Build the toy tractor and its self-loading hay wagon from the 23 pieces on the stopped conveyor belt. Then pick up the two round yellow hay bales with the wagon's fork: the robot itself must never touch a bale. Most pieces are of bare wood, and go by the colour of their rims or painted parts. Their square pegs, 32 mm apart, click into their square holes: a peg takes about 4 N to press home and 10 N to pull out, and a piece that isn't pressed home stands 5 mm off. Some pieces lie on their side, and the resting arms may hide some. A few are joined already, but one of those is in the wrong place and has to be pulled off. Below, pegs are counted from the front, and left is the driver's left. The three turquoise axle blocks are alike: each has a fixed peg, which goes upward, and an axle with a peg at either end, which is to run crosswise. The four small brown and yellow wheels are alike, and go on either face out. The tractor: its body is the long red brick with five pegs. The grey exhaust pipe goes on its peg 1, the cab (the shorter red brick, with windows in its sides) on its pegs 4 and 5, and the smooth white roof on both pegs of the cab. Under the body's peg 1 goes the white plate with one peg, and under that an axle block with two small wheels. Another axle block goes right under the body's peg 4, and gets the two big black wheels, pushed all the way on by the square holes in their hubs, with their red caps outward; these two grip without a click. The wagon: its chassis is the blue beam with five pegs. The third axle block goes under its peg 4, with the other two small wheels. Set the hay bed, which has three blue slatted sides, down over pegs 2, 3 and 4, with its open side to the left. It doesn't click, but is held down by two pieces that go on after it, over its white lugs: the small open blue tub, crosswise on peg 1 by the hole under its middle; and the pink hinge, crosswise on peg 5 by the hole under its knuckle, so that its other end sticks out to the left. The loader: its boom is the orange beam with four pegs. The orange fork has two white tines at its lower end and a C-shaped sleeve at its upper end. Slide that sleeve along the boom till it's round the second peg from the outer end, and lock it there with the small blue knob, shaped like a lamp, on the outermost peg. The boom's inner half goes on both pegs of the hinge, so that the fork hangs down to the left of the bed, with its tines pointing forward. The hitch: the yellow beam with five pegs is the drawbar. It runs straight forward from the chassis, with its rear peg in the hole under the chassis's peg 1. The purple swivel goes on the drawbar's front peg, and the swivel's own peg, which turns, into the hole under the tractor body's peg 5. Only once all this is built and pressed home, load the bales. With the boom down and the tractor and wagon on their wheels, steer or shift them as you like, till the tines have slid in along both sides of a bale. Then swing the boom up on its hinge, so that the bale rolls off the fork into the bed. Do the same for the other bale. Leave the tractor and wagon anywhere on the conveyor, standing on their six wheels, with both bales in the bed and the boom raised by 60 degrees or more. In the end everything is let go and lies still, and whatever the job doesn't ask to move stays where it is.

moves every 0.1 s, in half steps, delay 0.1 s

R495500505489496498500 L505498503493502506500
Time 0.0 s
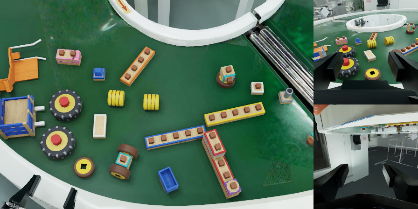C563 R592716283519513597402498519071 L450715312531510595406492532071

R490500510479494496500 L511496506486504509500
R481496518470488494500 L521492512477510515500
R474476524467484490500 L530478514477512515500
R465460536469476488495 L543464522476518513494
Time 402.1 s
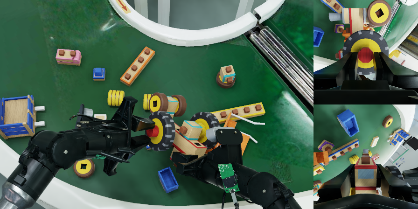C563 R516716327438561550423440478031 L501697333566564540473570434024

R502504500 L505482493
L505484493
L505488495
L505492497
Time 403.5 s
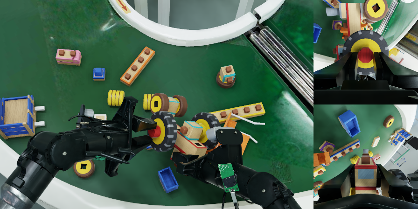C563 R516717327439561550423440479031 L503694331568562539474571435024

L513512512508500500490
L503512516506498501490
L500512512
L500514510
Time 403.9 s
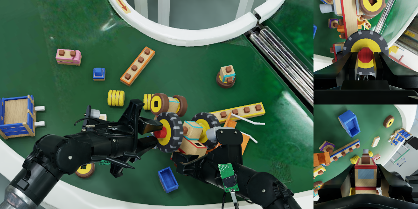C563 R516717327439561550423440479031 L505694331569560541473574438024

L500514508
L498512509
L498512509
L500510508
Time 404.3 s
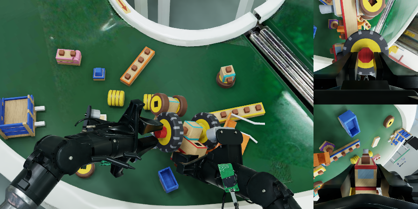C563 R516717327439561550423440479031 L505695332569560541473574439024

L499508506
L499504504
hold
hold
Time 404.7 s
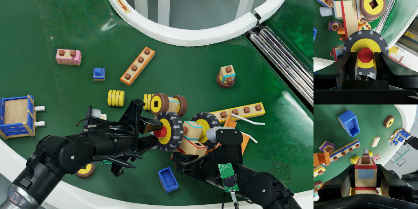C563 R516717327439561550423440479031 L505696332569560541473574439024

hold
R500500502 L503502504
L505506505496500501490
R500498502 L509508506
R498498500 L513508503
R496498499 L515496501
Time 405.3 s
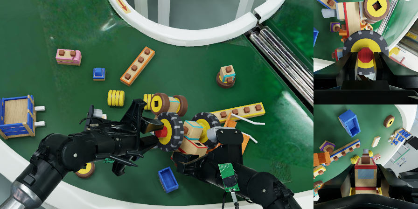C563 R517717327439561550423440479031 L506698333568561540472573437024

R495498497 L514488499
R490500492500496500490 L516480499502502498490
R485502489498494500490 L520474496
R485502489 L522480487500504498490
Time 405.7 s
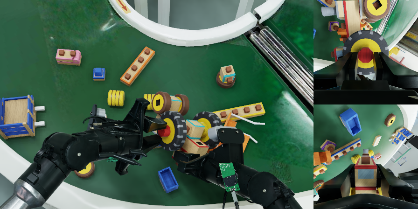C563 R517717328440562551422440480031 L508697334568561541472573437024

R486500493500494500490 L521486475498506498490
R483502489500494500490 L517490482
R480502484498492500490 L511490492500502498490
R479504480498490500490 L503488505502500500490
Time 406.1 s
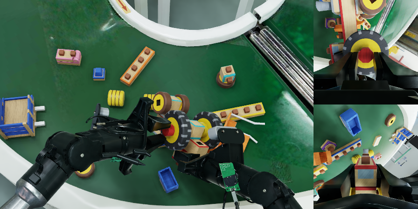C563 R517717328440562551422440480031 L509696333569560541473573438024

R477504478498488500490 L497488517504498499490
R477504476498488500490 L496488519
R477502478498490500490 L500488508
R478502480498490500490 L506486499502500500490
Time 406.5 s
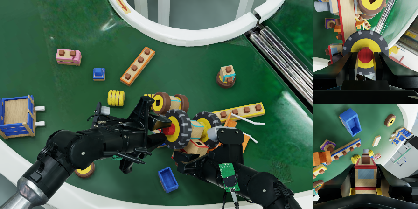C563 R517717327439561551423440480031 L510696334569560540472573438024

R478500482498490500490 L509490494499500506490
R478498482498490500490 L511492494498500511490
R478494484500492502490 L512494489497500513490
R478494484500492502490 L512496489496500511490
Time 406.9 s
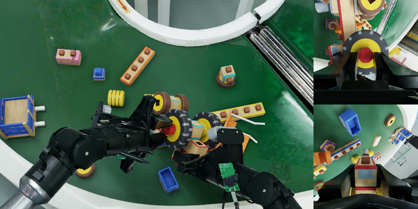C563 R517717327439561551423440480031 L510696334566563540470572437024

R478492484502490502490 L508504490497500513490
R476486484502490502490 L506510491495502515490
R476486484502490502490 L504508491496502511490
R476486484502490502490 L505508493497502507490
